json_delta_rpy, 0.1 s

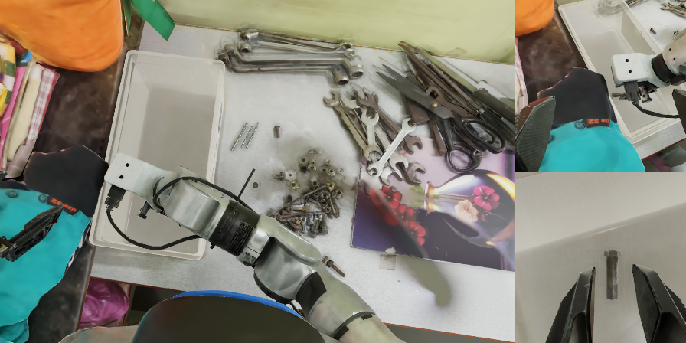R 221 202 45, 12 52 -84, 97 -23 -1, 25. L 158 279 263, 74 -33 -59, -37 -93 5, 82. Camera 98 -2 722, 26 4 -96, 14 -99 0

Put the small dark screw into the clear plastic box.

{"right": {"position": {"x": 0.3, "y": -0.1, "z": 0.6}, "rotation": {"roll": 0.1, "pitch": 0.1, "yaw": -0.1}, "grip": 0.32}}
